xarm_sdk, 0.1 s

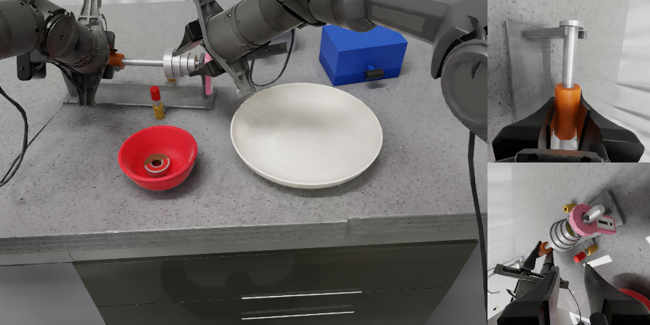R 431 26 114, 41 66 -63, -50 -42 -76, 29. L 502 170 71, 71 -6 -70, 70 -10 71, 24. Camera -133 -34 480, 69 -1 -72, -4 -100 -2
right.set_servo_cartesian([431.2, 25.6, 113.7, -129.9, 8.8, -39.3])
right.set_gripper_position(246)
left.set_servo_cartesian([501.7, 170.0, 71.3, 134.7, -1.6, 83.8])
left.set_gripper_position(203)

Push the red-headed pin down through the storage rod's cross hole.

right.set_servo_cartesian([429.7, 32.0, 114.6, -130.5, -3.3, -32.6])
right.set_gripper_position(235)
left.set_servo_cartesian([501.6, 170.2, 71.3, 134.7, -1.6, 83.9])
left.set_gripper_position(0)
